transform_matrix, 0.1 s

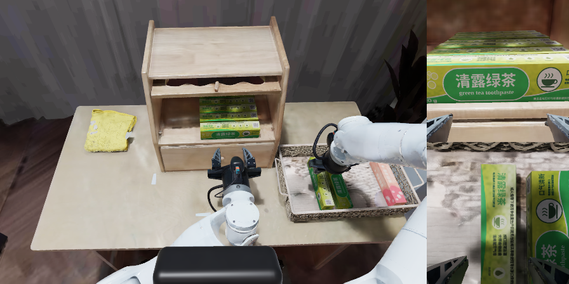R 459 -366 91, 20 0 -98, 4 -100 1, 45. L 481 -59 190, 98 3 -21, 3 -100 0, 70. Camera 1 3 910, 58 -1 -81, -1 -100 0
right matrix: 0.979 0.045 0.199 0.459 0.045 -0.999 0.003 -0.366 0.199 0.006 -0.980 0.091; gripper: 0.045
left matrix: 0.212 0.030 0.977 0.481 0.007 -1.000 0.030 -0.059 0.977 0.001 -0.212 0.190; gripper: 0.070

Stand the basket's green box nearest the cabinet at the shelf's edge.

right matrix: 0.980 0.044 0.196 0.458 0.044 -0.999 0.006 -0.366 0.196 0.003 -0.981 0.090
left matrix: 0.212 0.030 0.977 0.481 0.007 -1.000 0.029 -0.059 0.977 0.001 -0.212 0.190
